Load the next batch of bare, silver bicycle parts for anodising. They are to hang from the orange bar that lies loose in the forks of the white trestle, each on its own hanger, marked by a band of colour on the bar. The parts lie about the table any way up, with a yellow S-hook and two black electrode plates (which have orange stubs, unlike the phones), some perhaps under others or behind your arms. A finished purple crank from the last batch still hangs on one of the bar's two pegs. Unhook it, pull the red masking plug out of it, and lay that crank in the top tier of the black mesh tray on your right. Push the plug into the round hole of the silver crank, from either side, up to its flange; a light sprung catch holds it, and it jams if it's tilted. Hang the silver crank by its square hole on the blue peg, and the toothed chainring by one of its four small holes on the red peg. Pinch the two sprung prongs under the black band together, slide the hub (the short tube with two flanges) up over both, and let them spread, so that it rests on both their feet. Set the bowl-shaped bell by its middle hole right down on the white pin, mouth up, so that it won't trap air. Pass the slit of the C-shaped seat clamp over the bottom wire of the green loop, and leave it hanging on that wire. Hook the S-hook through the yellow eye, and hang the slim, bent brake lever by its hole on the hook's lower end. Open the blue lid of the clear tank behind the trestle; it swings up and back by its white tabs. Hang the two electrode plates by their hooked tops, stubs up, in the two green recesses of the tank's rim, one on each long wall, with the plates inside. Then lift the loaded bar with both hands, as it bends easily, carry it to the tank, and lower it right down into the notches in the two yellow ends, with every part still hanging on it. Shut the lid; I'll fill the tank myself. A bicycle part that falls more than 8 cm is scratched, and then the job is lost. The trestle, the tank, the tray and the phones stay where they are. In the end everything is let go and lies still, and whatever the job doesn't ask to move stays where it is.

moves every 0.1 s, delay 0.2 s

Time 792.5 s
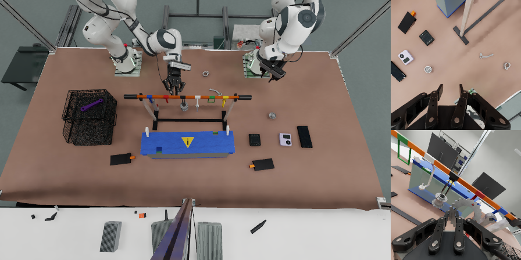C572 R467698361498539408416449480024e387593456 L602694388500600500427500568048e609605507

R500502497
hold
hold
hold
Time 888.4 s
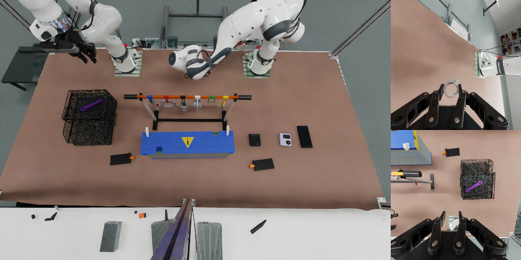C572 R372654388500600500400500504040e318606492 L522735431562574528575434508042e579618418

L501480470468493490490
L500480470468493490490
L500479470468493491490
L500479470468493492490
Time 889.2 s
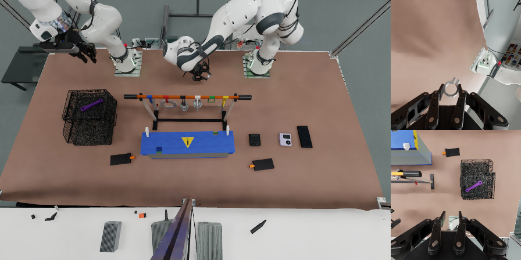C572 R372654388500600500400500504040e318606492 L523728418572569502558437552042e574618426

L499476471466495496490
L499476471466495497490
L498476472466495499490
L498476472466495499490
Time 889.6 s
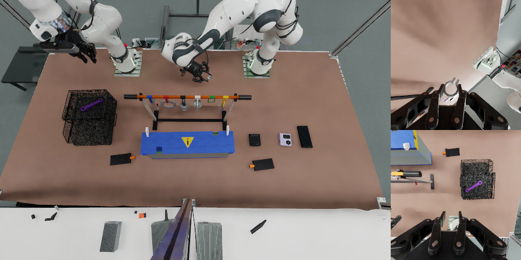C572 R372654388500600500400500504040e318606492 L523724412576564489552452571042e571618429

L498475472466496500490
L498474472466497501490
L497474472466497502490
L497473473466497502490
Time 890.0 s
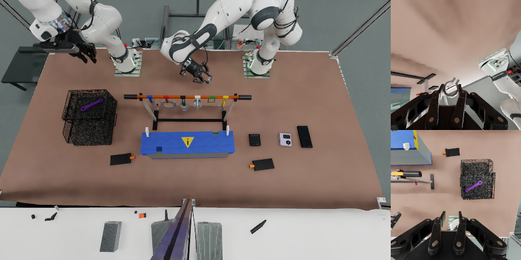C572 R372654388500600500400500504040e318606492 L524720406577559476547472584042e570618433

L498473473466498503490
L497473473466498504490
L497473474466499505490
L498473474466500505490
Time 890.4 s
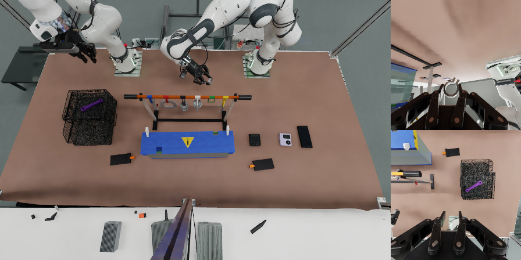C572 R372654388500600500400500504040e318606492 L524716400577552464544497590042e568618436

L499473474466500506490
L500472475466501507490
L500472475466502508490
L500471476466503508490
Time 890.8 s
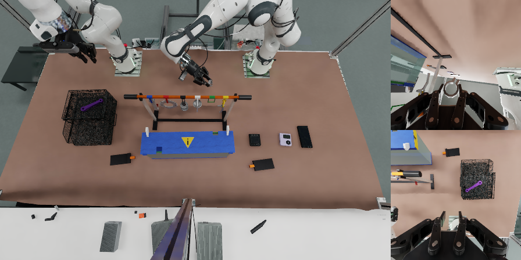C572 R372654388500600500400500504040e318606492 L523713394576544453541524588042e567618438

L501471476467503509490
L501471477467504509490
L500470477467504510490
L500470477468505511490
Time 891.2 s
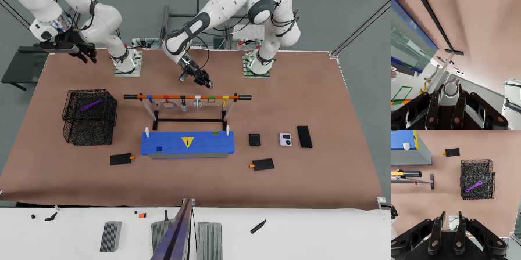C572 R372654388500600500400500504040e318606492 L523709388573535442538549578042e567617440

L499470477468506512490
L499470477468507512490
L499470478469507513490
L498471479469508513490
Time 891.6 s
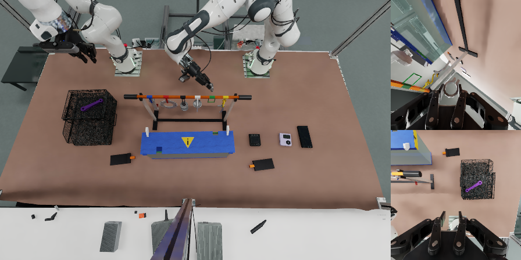C572 R372654388500600500400500504040e318606492 L524704381570525433533571562042e568616441

L498471479470509514490
L497471479470510514490
L497471479471511515490
L496471479472512516490
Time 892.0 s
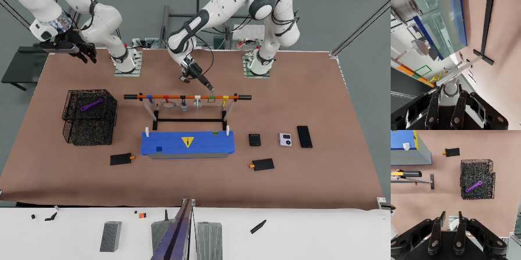C572 R372654388500600500400500504040e318606492 L524700376565515425527588540042e568615443

L496471480472513516490
L495471480473513517490
L495472480474514517490
L494473480475515518490
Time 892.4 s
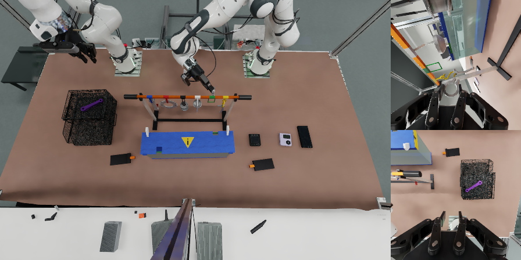C572 R372654388500600500400500504040e318606492 L525695370558503419517597516042e569614443

L494473480475516518490
L494473481476517518490
L493478488482514513490
L493482494488511509490
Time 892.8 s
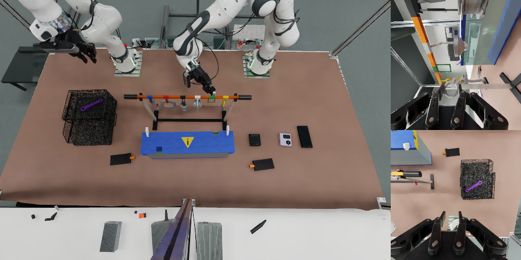C572 R372654388500600500400500504040e318606492 L525691363551493414502600493042e570613443

L491485498493509506490
L490485500495508505490
L490486500495507505490
L491486499496507504490
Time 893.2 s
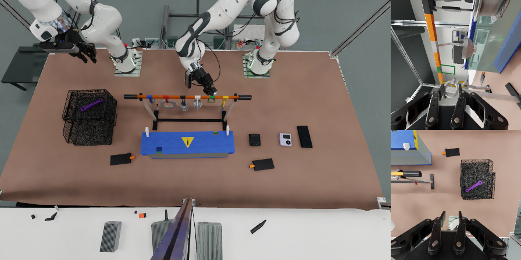C572 R372654388500600500400500504040e318606492 L525690362548489413498599487042e571612443

L493488500497506503490
L496492500498504502490
L499496500
hold
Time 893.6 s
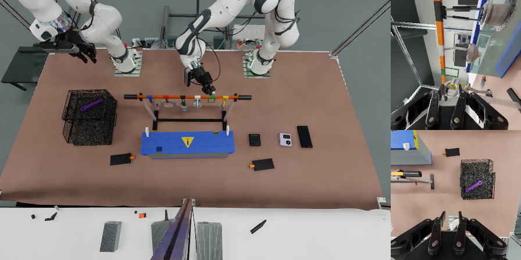C572 R372654388500600500400500504040e318606492 L523687362543488411494598484042e572611445

L500502499
L499503499
L499502499
L499502499
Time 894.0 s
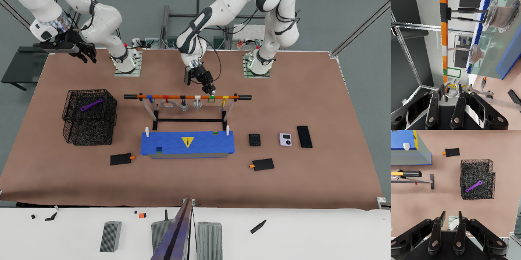C572 R372654388500600500400500504040e318606492 L523686362542488410493598483042e573610445

L498502499
L498502499
L498502499
L499502499
L499502499
L498503496
L498503493
L497503492
L497504490500500500490
L497504489
L497504489501500500490
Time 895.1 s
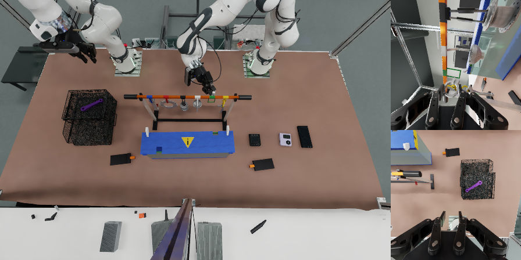C572 R372654388500600500400500504040e318606492 L523686361542487410493598483042e573610445

L498504491
L498503494
L498502496
L498502498
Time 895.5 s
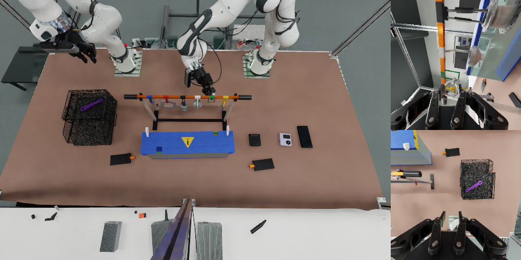C572 R372654388500600500400500504040e318606492 L523687359541488410493598483042e573610444

L498501498
L498501499
hold
hold
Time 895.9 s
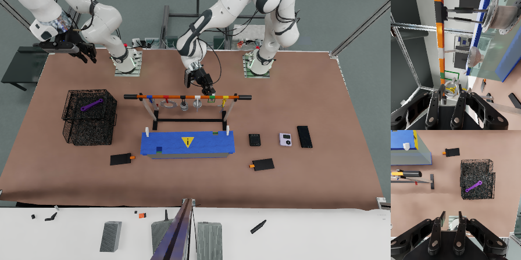C572 R372654388500600500400500504040e318606492 L523687358542488410492598483042e572611444

hold
hold
L500500499
L499501497
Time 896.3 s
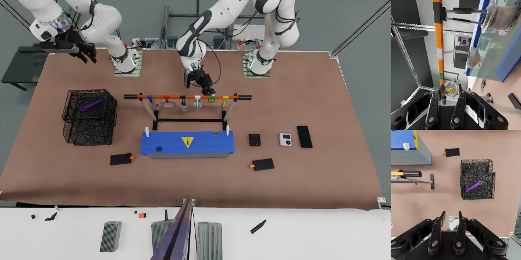C572 R372654388500600500400500504040e318606492 L522687358542488410493598484042e572611444

L499501497
L499501497
L499501499
hold
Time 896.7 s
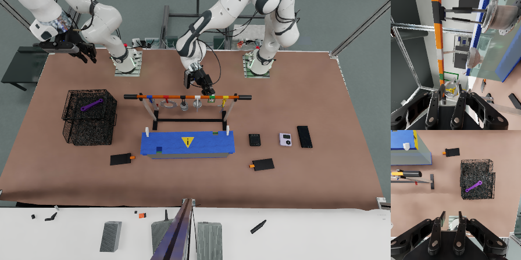C572 R372654388500600500400500504040e318606492 L522687357542488410493598484042e572611443

hold
L499501498
L499502497
L499502497
L500501498
L500501499
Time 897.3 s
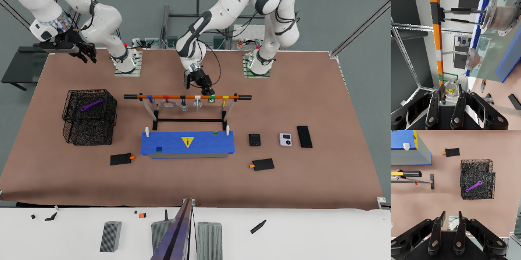C572 R372654388500600500400500504040e318606492 L522688356542488410493598484042e572612443

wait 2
L499501498
L499501496
L499501496
L499501497
hold
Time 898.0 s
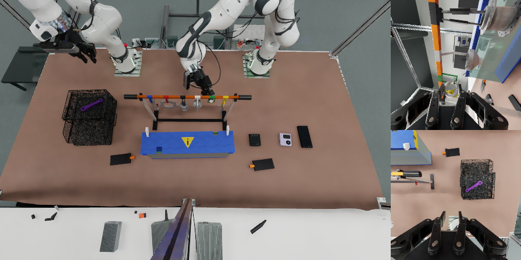C572 R372654388500600500400500504040e318606492 L521688356542488410493598484042e571612443

hold
hold
L499501497
L499502495
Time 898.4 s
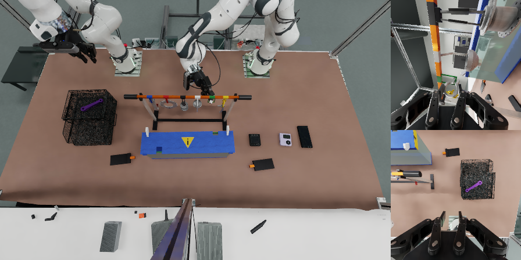C572 R372654388500600500400500504040e318606492 L521688355542488410493598484042e571612442

L498503493
L499503494
L499502496
L500501498
hold
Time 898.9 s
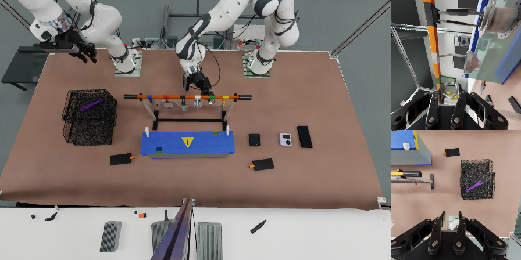C572 R372654388500600500400500504040e318606492 L521689354542488410493598484042e571613442

hold
L499501497
L498502494
L498503492
L499503493
L500502495
L500501497
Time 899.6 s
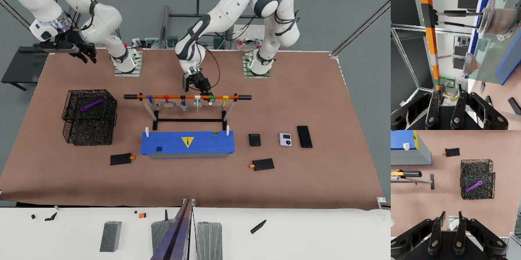C572 R372654388500600500400500504040e318606492 L520689352542488410493598484042e570614441

hold
hold
hold
hold
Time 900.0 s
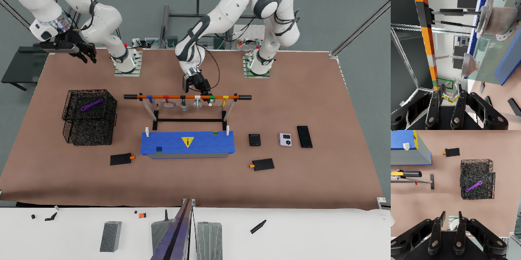C572 R372654388500600500400500504040e318606492 L520690352542488410493598484042e570614440

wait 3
L499503500
L499507499
L499510497
L498513496
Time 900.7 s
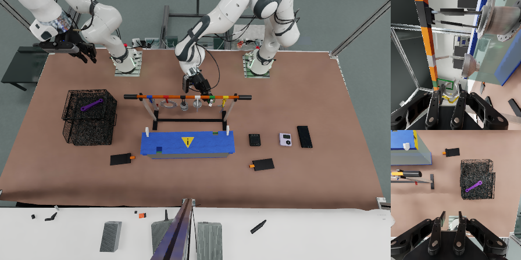C572 R372654388500600500400500504040e318606492 L520690351542488410493598484042e570615440

L498510497499500500515
L499507498499500501515
L499504499499500501515
L500501500499500502511
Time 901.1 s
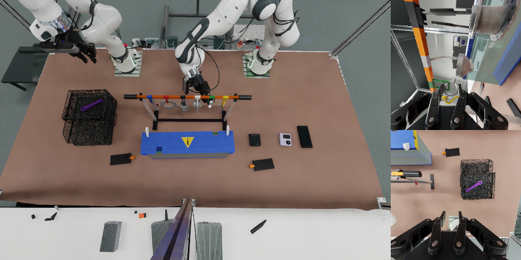C572 R372654388500600500400500504040e318606492 L520693350542488410494599484047e568616440

hold
hold
hold
hold
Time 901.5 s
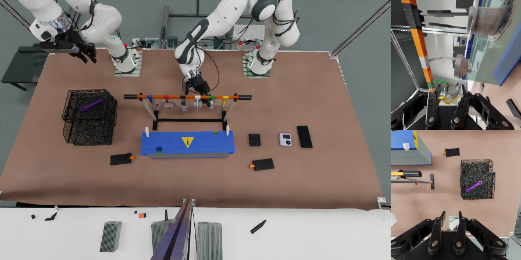C572 R372654388500600500400500504040e318606492 L519693350542488410494599484058e568616440

L501501501
L501501501
L501501501
L497502510
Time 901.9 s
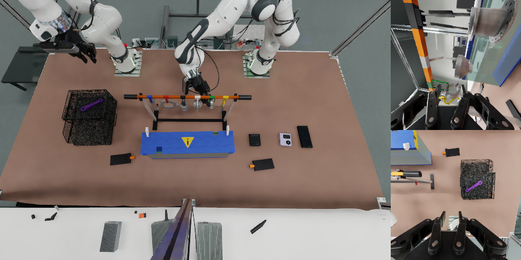C572 R372654388500600500400500504040e318606492 L519693350542488410493598484058e568616440

L493503519
L493503519
L492503523
L494503523
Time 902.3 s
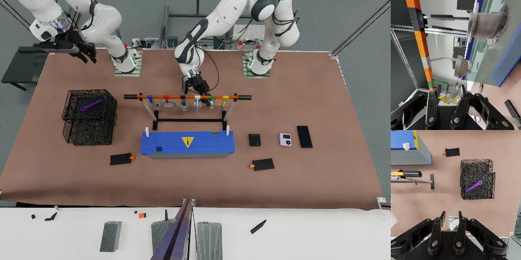C572 R372654388500600500400500504040e318606492 L517694352540488409493598484058e567617441

L496503522501497500500
L497503520501497500500
L498503517501497500500
L499502515501496500500
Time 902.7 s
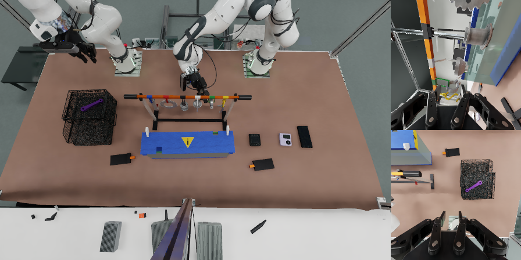C572 R372654388500600500400500504040e318606492 L514694358539488409493598483058e566617442

L500502514500496500500
L500502514500496500500
L500502514501496500500
L501503513501496500500
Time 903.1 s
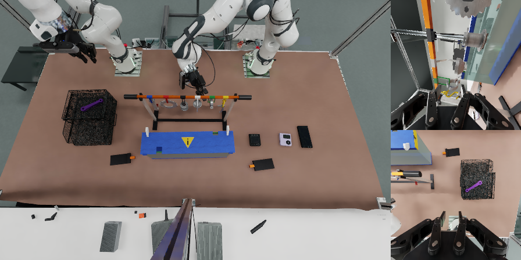C572 R372654388500600500400500504040e318606492 L513695361539487409493598483058e565618443

L502502510501496501500
L504501508501497500500
L504501506501497500500
L505500506501497500500
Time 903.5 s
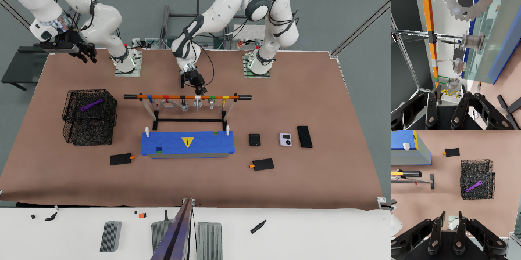C572 R372654388500600500400500504040e318606492 L512695362539487409493598483058e565619444

L505500506501497500500
L505500506501497500500
L504500505501497500500
L502500503
hold
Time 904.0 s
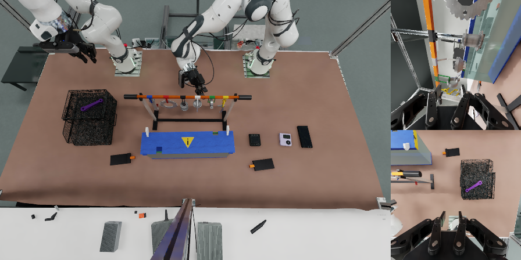C572 R372654388500600500400500504040e318606492 L513695364540487409493598483058e564619444

hold
L501501498
L501501498
L501501498
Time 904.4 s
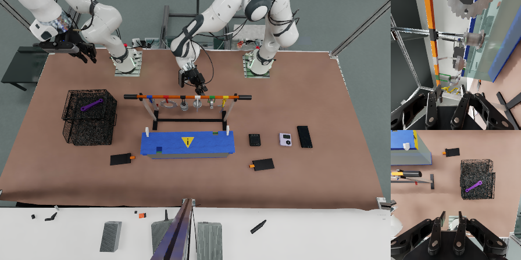C572 R372654388500600500400500504040e318606492 L513695364542488410493598483058e564619444

hold
hold
hold
hold
hold
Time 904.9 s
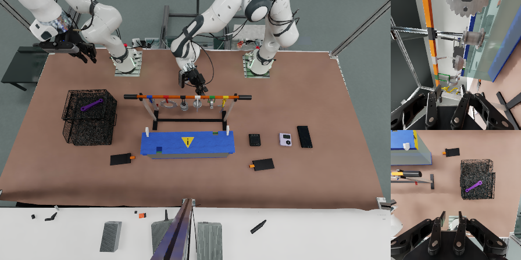C572 R372654388500600500400500504040e318606491 L514695364542488410493598484058e564619444

R504505487500503501500
R508510474500506501500
R512515461501509502500
R510514465502508502500
R514515463502508502500
R518514462502508502500
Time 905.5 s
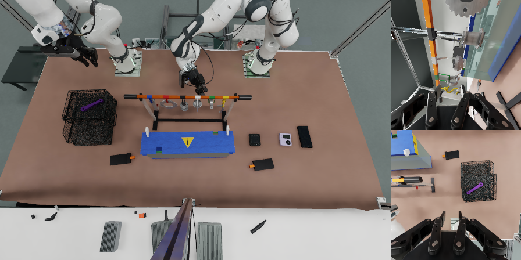C572 R374657381501600499401501510040e321603488 L514695364542488410493598484058e564619444

R522514459501509501500
R519511468502507500500
R521512467502508499500e533481470
R523513466502509498500e536482470
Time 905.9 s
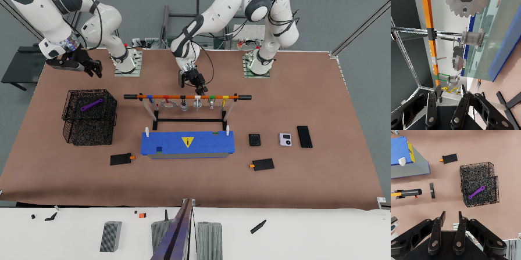C572 R378662371498600499401499517040e328597481 L514695364542488410493598484058e564619444

R525515462501510498500
R519513468501508499500
R520514467501508499506
R523515465501509498506
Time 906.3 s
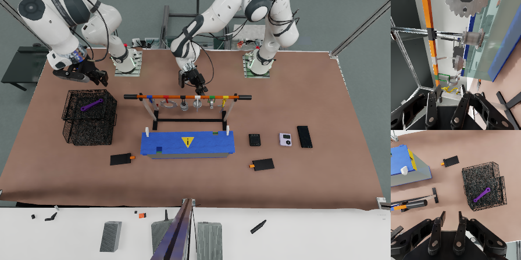C572 R384667362500600498403501524040e336593473 L514695364542488410493598484058e564619444

R527516462500511497506
R521513468501509498500
R522514467500510497514
R524515465500511496514
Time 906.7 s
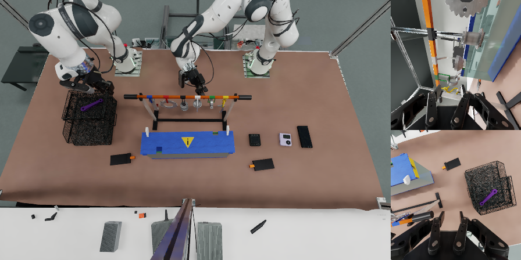C572 R389672353502600498405503532046e344591466 L514695364542488410493598484058e564619444

R527517462499512495514
R521513468500509497500
R522514467499510496500
R525515465498512494500
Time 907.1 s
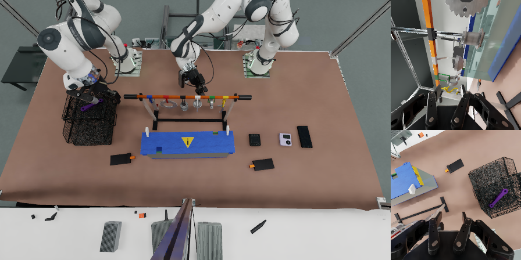C572 R396678345507600496409508541060e352590460 L514695364542488410493598484058e564619444

R528516461498514492500
R521512470499511494500
R521513469498512493500
R525513466497513490500
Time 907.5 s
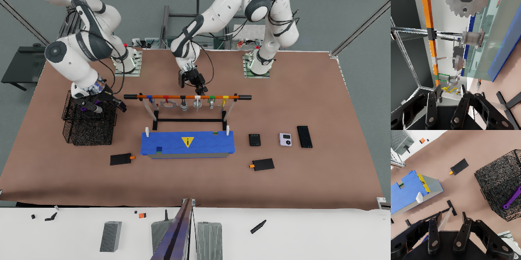C572 R403683336513599493415515550060e361590454 L514695364542488410493598484058e564619444

R523511470497513490500
R523513469497514488500
R524513469496515485500
R525511470496516482500
